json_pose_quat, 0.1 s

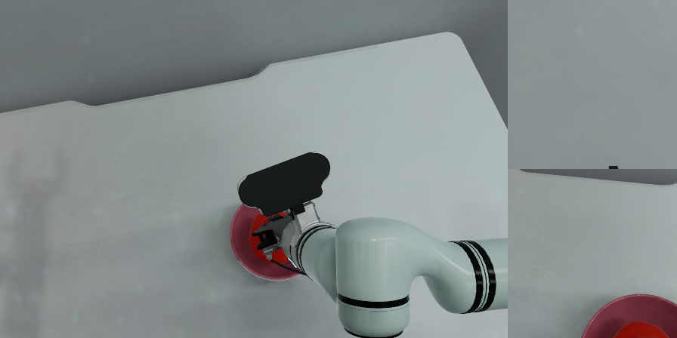R 341 -75 130, 50 8 -86, 15 -99 0, 3. L 508 302 259, 96 -15 22, -19 -97 17, 62. Camera 116 13 811, 42 -10 -90, -24 -97 0
{"right": {"position": [0.341, -0.075, 0.130], "rotation": [0.021, -0.962, -0.075, -0.260], "gripper": 0.003}, "left": {"position": [0.508, 0.302, 0.259], "rotation": [0.130, 0.626, 0.006, 0.769], "gripper": 0.062}}

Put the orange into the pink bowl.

{"right": {"position": [0.341, -0.077, 0.122], "rotation": [0.022, -0.962, -0.078, -0.260], "gripper": 0.000}}
